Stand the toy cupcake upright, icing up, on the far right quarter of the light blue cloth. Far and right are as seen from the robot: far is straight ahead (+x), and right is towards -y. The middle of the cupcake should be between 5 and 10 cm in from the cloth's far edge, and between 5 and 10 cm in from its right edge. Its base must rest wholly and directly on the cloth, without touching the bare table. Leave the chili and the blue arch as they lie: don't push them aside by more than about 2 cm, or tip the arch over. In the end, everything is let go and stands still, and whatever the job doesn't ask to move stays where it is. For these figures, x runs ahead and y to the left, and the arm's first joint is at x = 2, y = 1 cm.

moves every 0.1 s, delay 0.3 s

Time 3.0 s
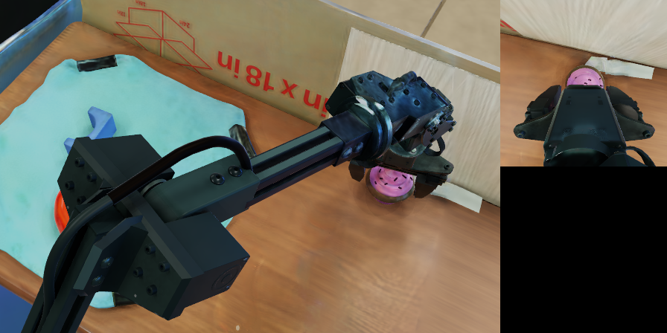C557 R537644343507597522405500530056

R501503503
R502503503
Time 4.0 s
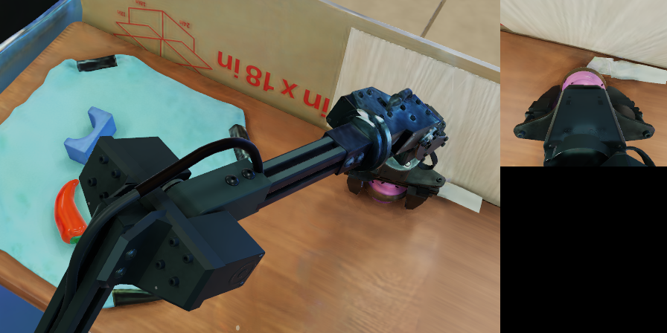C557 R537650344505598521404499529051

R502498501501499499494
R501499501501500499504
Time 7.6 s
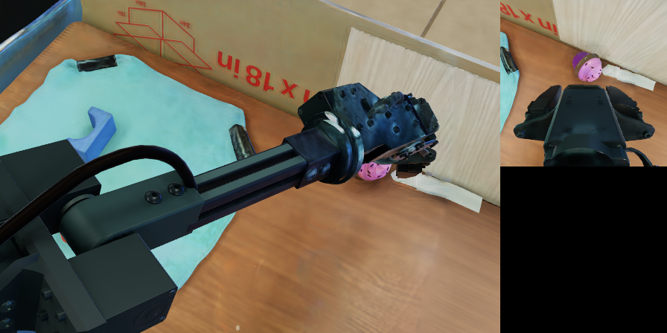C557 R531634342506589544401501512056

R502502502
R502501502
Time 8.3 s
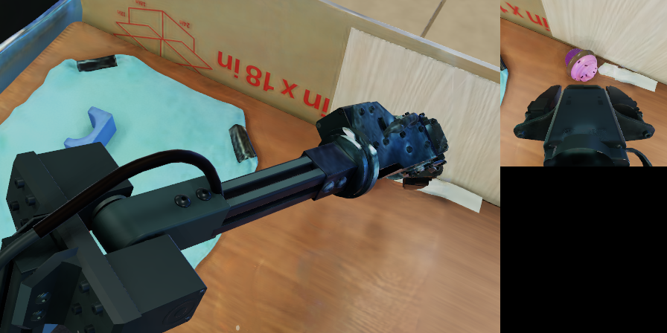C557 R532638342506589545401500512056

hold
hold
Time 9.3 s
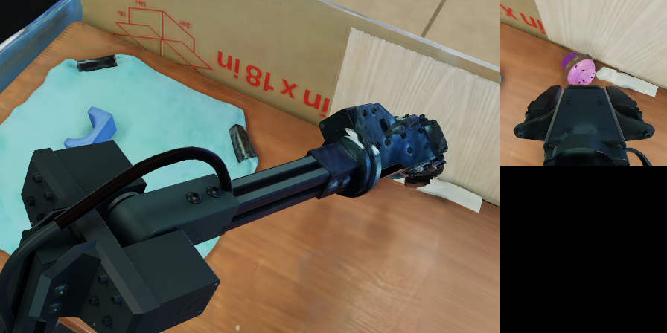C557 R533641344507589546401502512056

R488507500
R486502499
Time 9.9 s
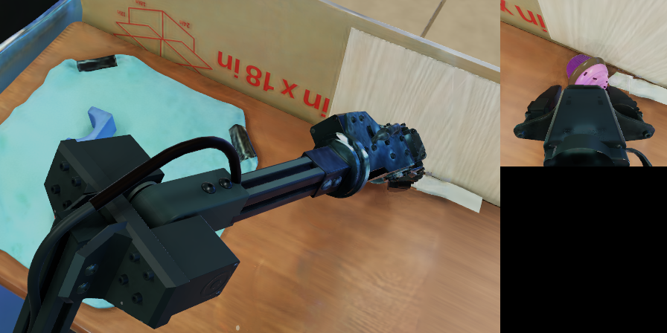C557 R531648347506589545401500512056

R490499503
R491499503
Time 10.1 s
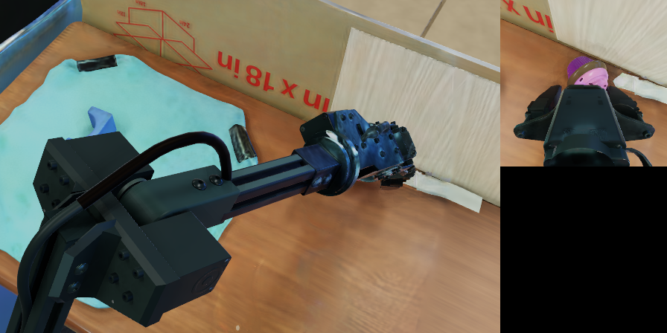C557 R529648348506589545401501511056

R492499503499500500500
R492500503
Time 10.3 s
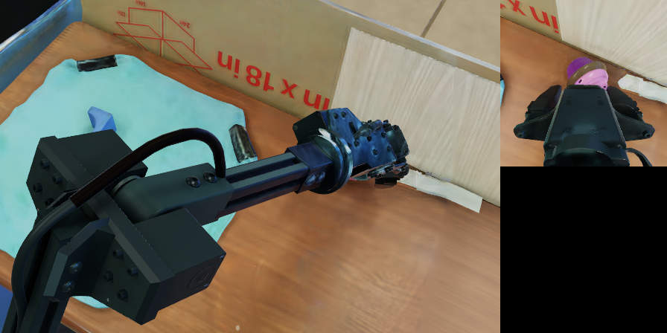C557 R527648348506589545401502511056

R493500502
R495499501
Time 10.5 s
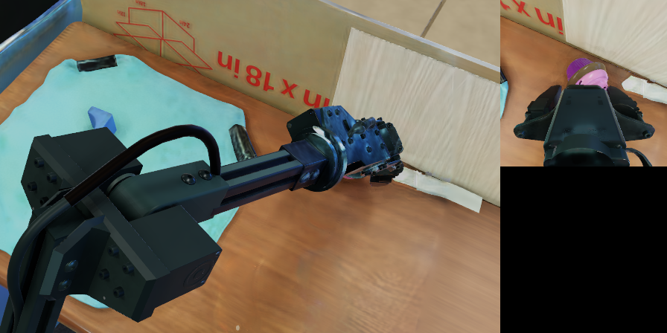C557 R526648349506589546401501511056

R497498500
R497498499
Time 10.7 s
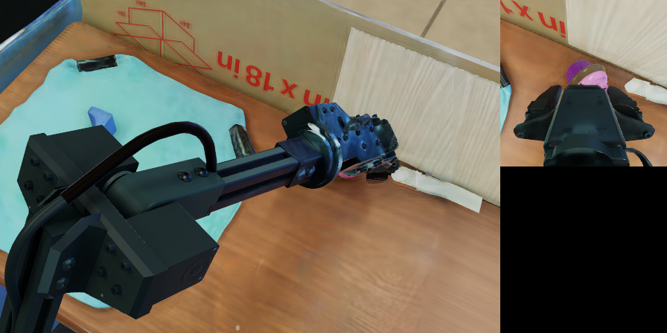C557 R525648350506589546401501511056

R497499499
R497499499
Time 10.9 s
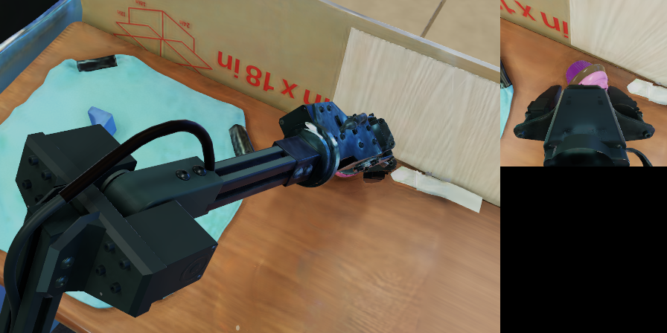C557 R525648350506589546401501511056

hold
hold
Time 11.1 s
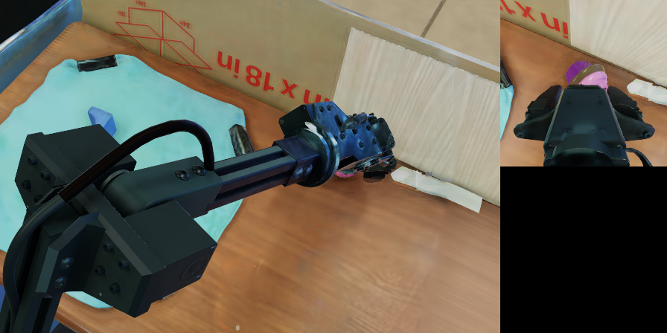C557 R525648350506589546401501511056

hold
hold
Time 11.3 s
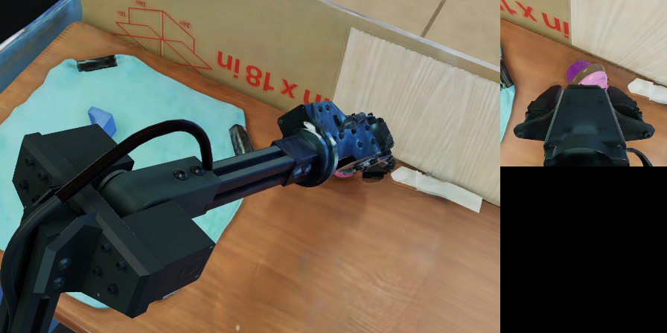C557 R524648350506589546401501511056

hold
R502500502
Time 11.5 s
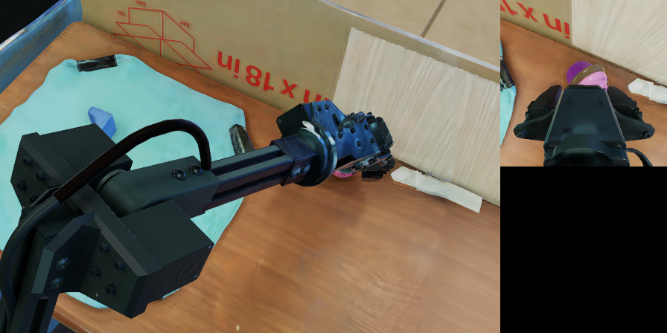C557 R524648350506589546401501512056

R504500505
R504501507
R504501506
R503502506
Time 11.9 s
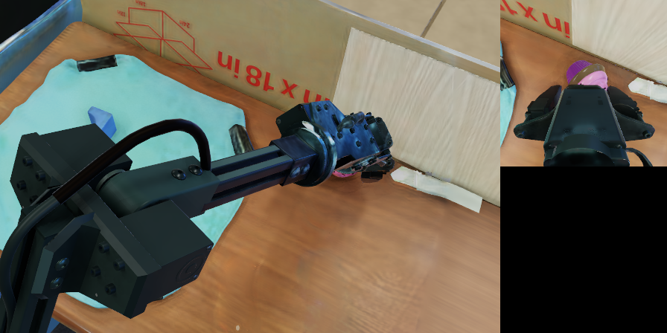C557 R524648350506589545401501512056

R502502507
R501503504
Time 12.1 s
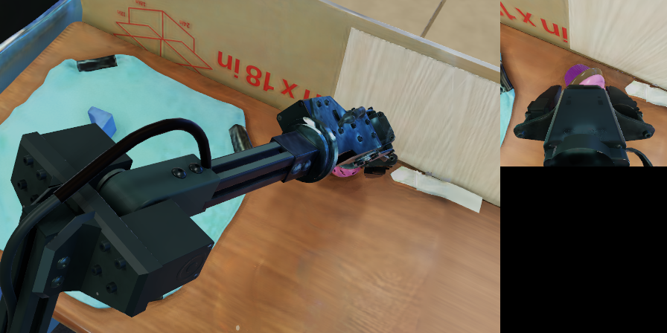C557 R526647351508588546401502512056

R499503503
R500502501500499501494
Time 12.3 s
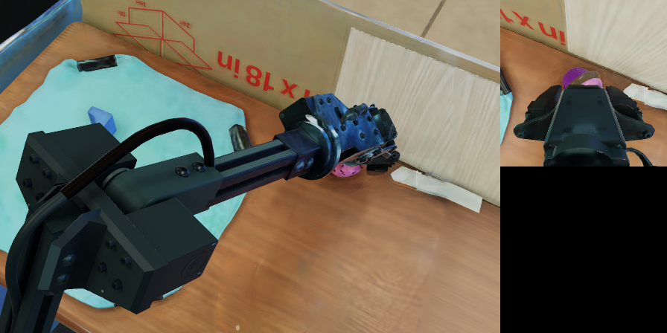C557 R526647353508588546401502513056

R500502501500499501494
R500502501499499501488
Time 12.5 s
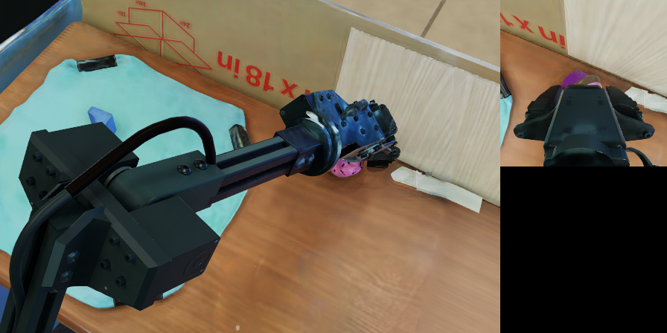C557 R526647353508588546401502512056

R500502501499499501491
R500501500500499500495
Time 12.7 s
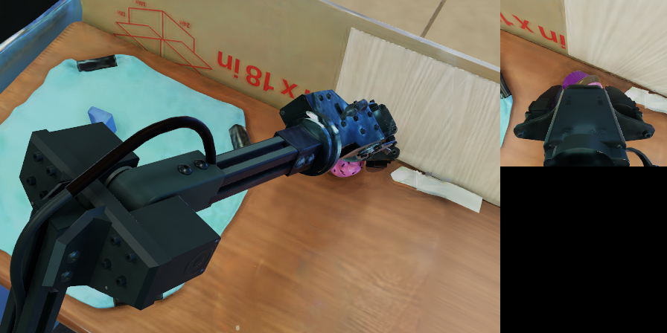C557 R526647353507588546401502512053

R500501500500500500495
R500501500500500501495
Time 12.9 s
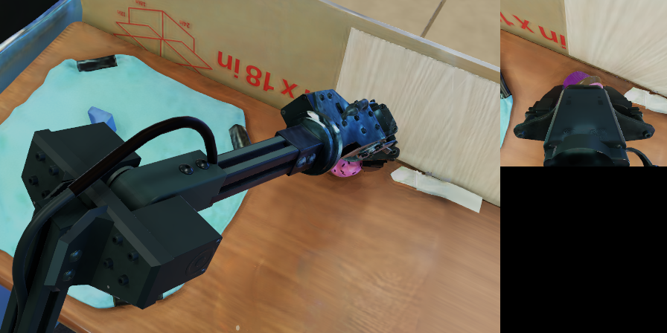C557 R526647353507589546401501512047

R500500500500500500505
hold
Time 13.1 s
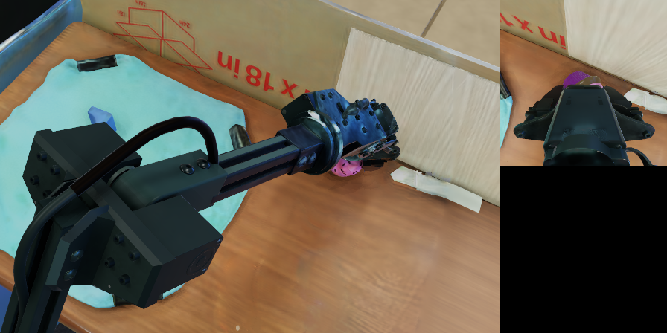C557 R526647353506589546401501512047

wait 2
R497497497500502500500
R494494494500504500500
R491492491500508499500
R487495489500511499500
R489494492501507499500
R491497494501505499500
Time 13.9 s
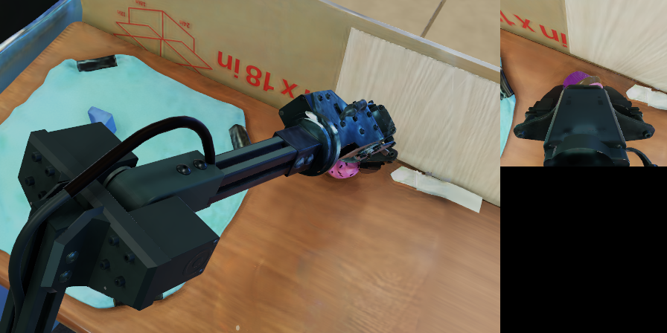C557 R524647351508589545402500518047

R494498495501506499500
R494499496500506499500
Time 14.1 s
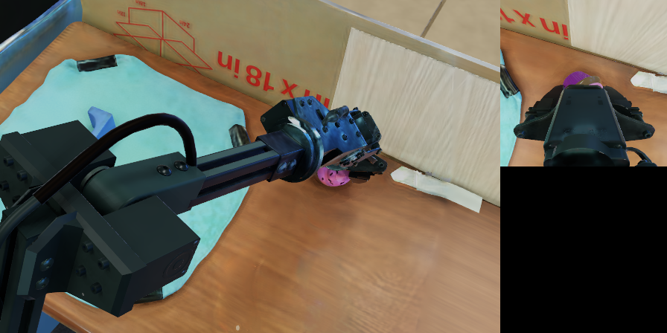C557 R523647350510589544403500523047

R496499498500503499500
R496500498
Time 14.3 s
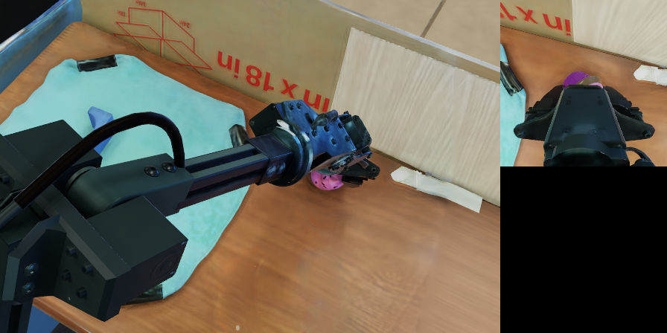C557 R521647348512589544404499528047

R496501497500502499500
R497501498500502499514
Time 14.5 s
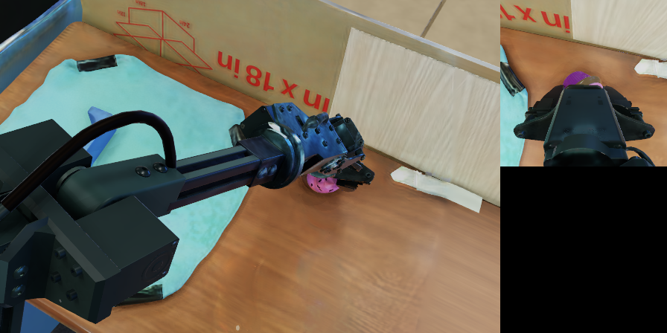C557 R520647348514589544405500530047

R497501499500501500510
R499500499500500500507
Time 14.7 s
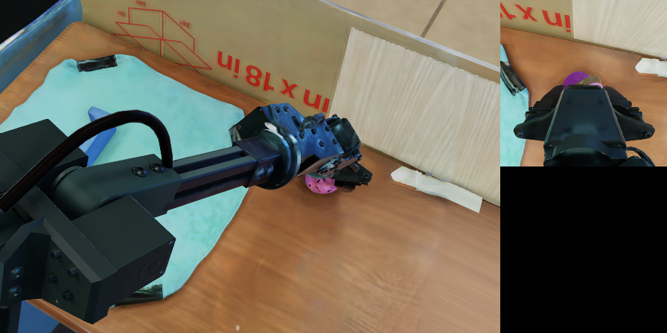C557 R520647348515589544405500531047

hold
hold
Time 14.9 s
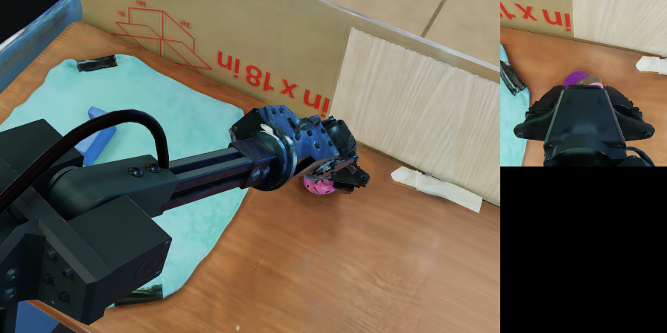C557 R520648347515589544405500532055

hold
R501499502500493500500
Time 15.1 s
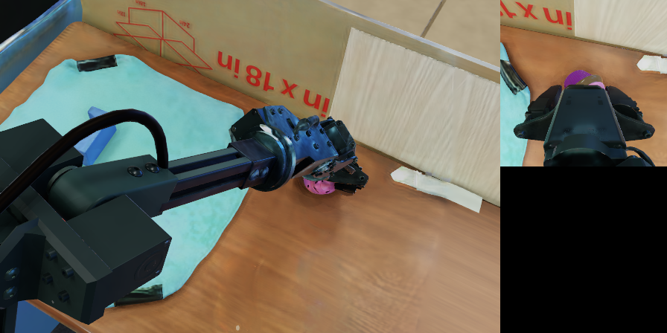C557 R519648347515589544405500532055

R502500504501486501500
R502499503500482501500
R504500501500482500500
R504500499500482501500
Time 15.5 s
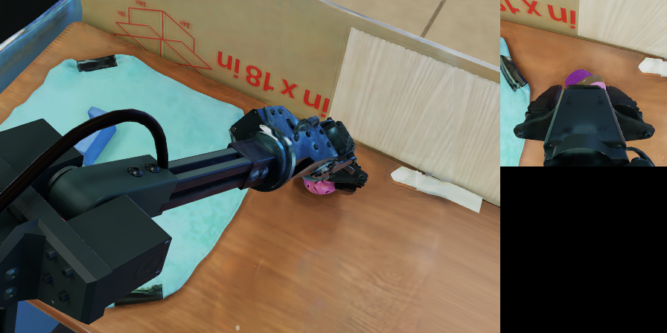C557 R519648348512589544403502524055

R504501498499482501500
R504501499499482500500
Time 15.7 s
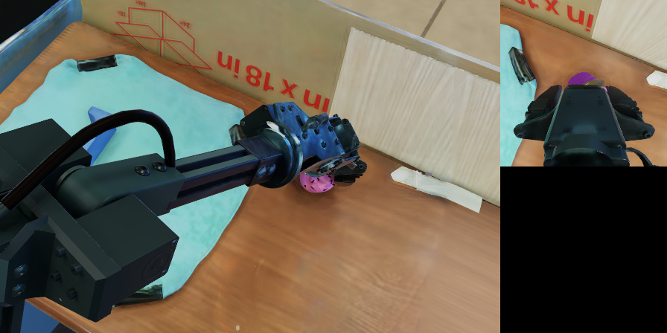C557 R518648349505589545400502506055

R504501499499482500500
R503501498499485501500
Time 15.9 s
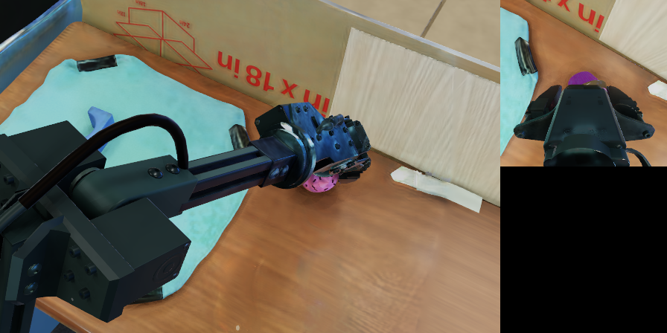C557 R517648348499590544400502495055

R504501498499489500500
R504501498499494500500
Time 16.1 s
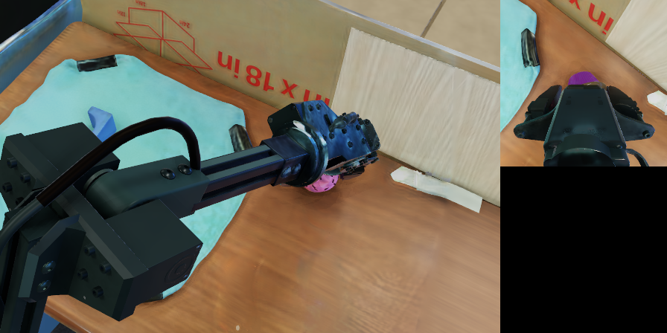C557 R517648348492590543402502478055

R503500499
R503500499
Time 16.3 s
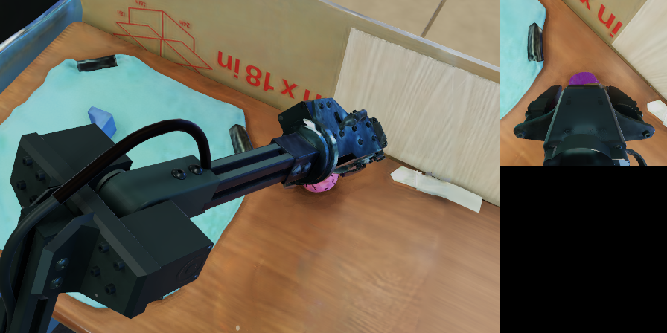C557 R517648348489590542404501472055

R503500498
R502500498
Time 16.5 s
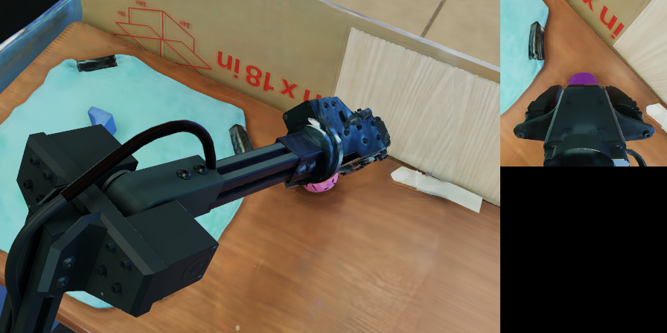C557 R517648348488590541405501470055

R503500498
R502500499
hold
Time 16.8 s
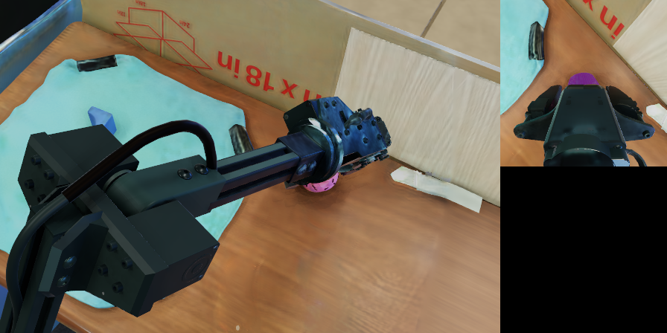C557 R517648348488590541405501469055

hold
hold
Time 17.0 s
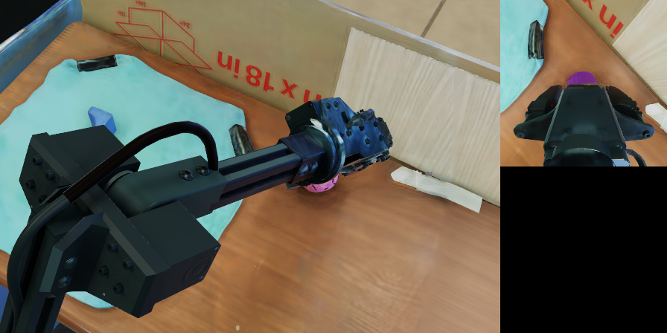C557 R518648348488590541405501469055

R500500500500495500500
R500500500500490500500
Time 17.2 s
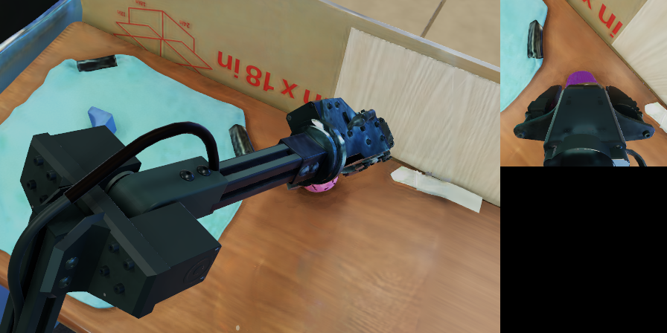C557 R518648348488590541405501469055

R501500500500493500500
hold
R500501500500499500494
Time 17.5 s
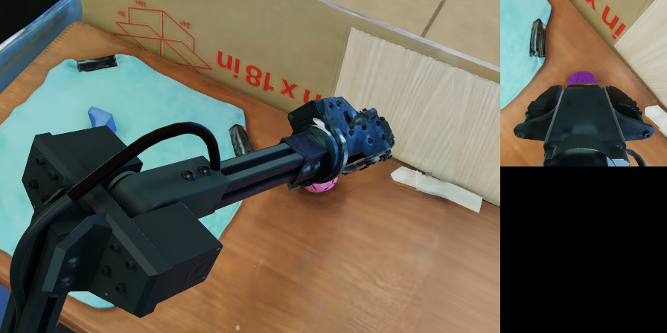C557 R518648348485590540408501462055

R500500500500500500494
R500500500500500500488
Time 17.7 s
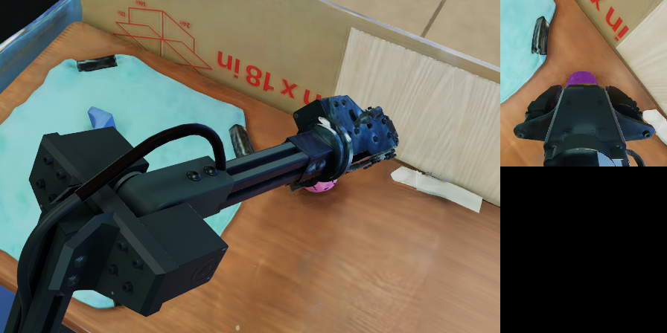C557 R518648348484590540408501460055

R500500500500500500490
R500500500500500500491
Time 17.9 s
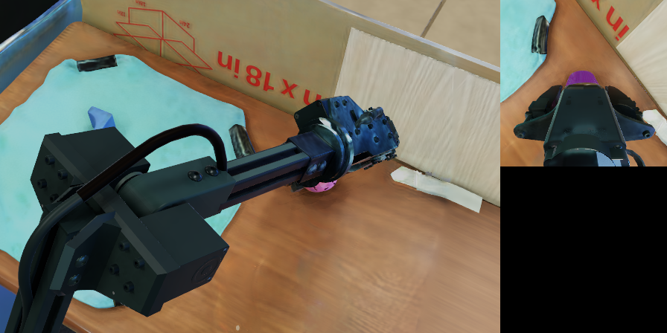C557 R518648348484590540408501460053

R500500500500500500494
R500500500500500500494
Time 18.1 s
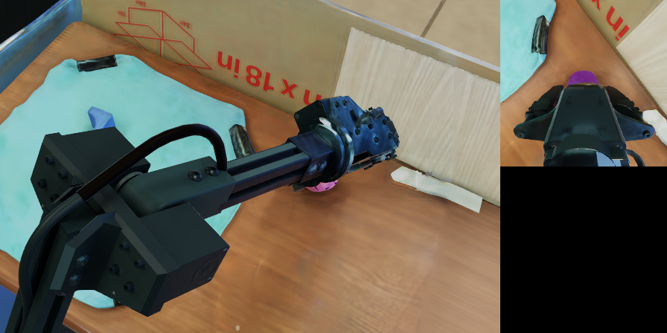C557 R518648348484590540408501460051

R500500500500500500504
hold
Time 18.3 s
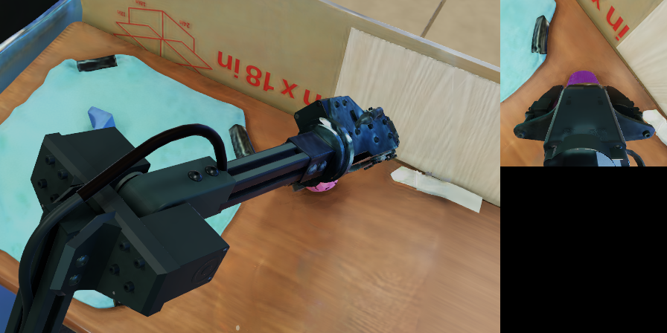C557 R518648348484590540408501460051

hold
hold
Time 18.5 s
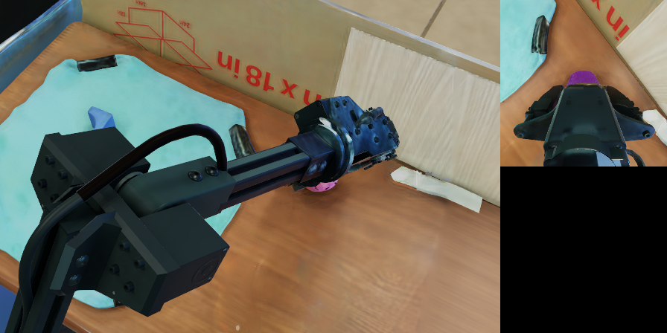C557 R518648348484590540408501460051

R495493500
R489485500
R483479505492499495500
R480472511485499489500
R469479516478495487500
R461487519474493486500
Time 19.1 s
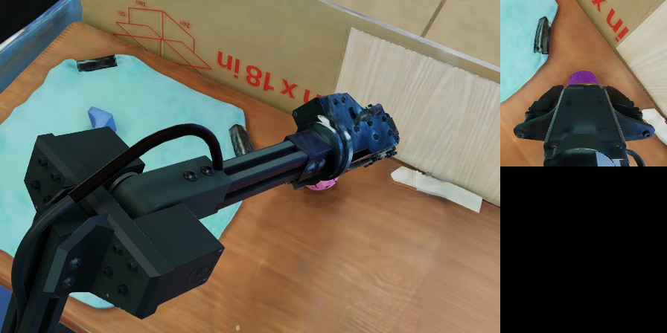C557 R518645346487593535407501462051

R458490519473492486500
R457491519474493486500
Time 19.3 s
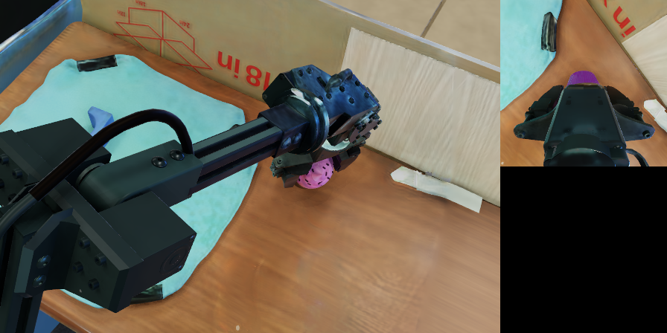C557 R514643346492597522408501462051

R456496518473493486500
R455500518472493486500
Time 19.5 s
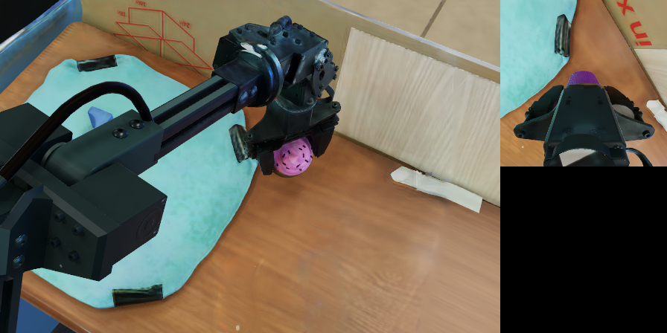C557 R507639349505600498409504458051

R457503517474494487500
R460505515476494488500
